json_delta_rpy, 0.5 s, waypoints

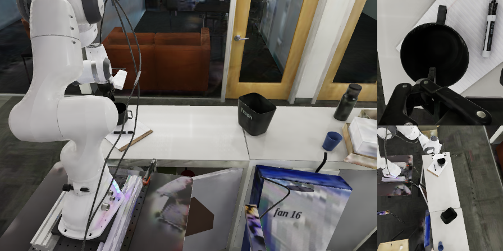R 558 187 150, 7 1 -100, -98 -16 -7, 88. Camera -440 -385 912, 76 12 -64, 15 -99 0

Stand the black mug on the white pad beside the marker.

{"arm": {"position": {"x": -7.8, "y": -3.8, "z": 9.8}, "rotation": {"roll": -0.5, "pitch": 1.5, "yaw": 0.0}}}
